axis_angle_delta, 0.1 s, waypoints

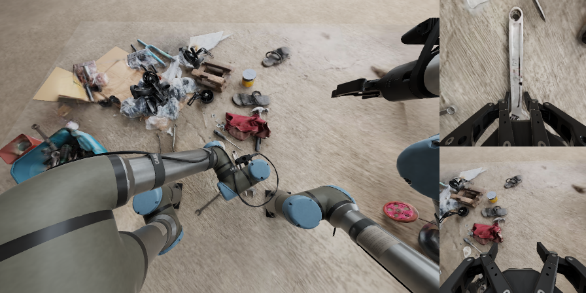R 370 -369 432, 49 0 -87, 0 -100 0, 87. L 132 -121 16, 1 0 -100, 41 -91 0, 37. Camera 74 -1 760, 30 5 -95, 7 -100 -3

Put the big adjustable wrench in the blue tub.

left position: 0.0 0.1 0.8; rotation: 0.53 -0.48 -0.70 0.6; gripper: 0.0
